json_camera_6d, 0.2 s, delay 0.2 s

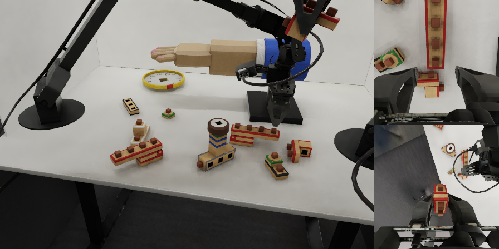R 192 -164 467, -6 89 45, 49 -36 79, 30. L 230 -25 766, 1 86 51, 26 -50 83, 51. Camera 476, 0 -86 -52
{"right": {"position": [0.192, -0.164, 0.467], "rotation": [-0.871, -0.266, 0.412, 0.487, -0.364, 0.794], "gripper": 0.030}, "left": {"position": [0.230, -0.025, 0.766], "rotation": [-0.965, -0.128, 0.229, 0.262, -0.499, 0.826], "gripper": 0.051}}

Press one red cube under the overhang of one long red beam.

{"right": {"position": [0.192, -0.164, 0.467], "rotation": [-0.872, -0.267, 0.411, 0.486, -0.363, 0.795], "gripper": 0.000}, "left": {"position": [0.229, -0.006, 0.780], "rotation": [-0.964, -0.129, 0.232, 0.265, -0.498, 0.826], "gripper": 0.052}}
